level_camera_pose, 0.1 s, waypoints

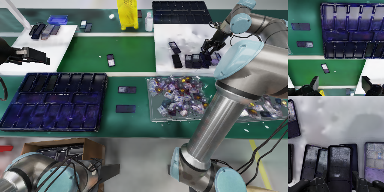R 433 630 657, -19 98 -4, 98 19 6, 53. L -367 326 299, -1 87 49, -100 0 -1, 88. Camera 762, 0 89 46, 100 0 0
R608657414481598496598519506053 L408582325499587549400500499088

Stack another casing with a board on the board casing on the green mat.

R590654407484599497595516526013
